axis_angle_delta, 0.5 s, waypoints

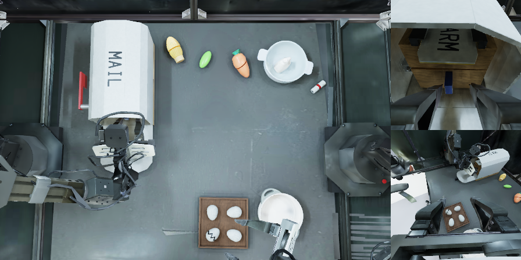R -163 -85 244, 29 82 -50, 94 -34 -1, 61. L 106 175 67, 86 0 -50, 1 -100 1, 35. Camera -8 0 851, 11 -1 -99, 0 -100 1

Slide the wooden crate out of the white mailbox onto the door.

left position: 0.3 0.5 -0.2; rotation: 0.57 -0.82 0.07 0.5; gripper: 2.3
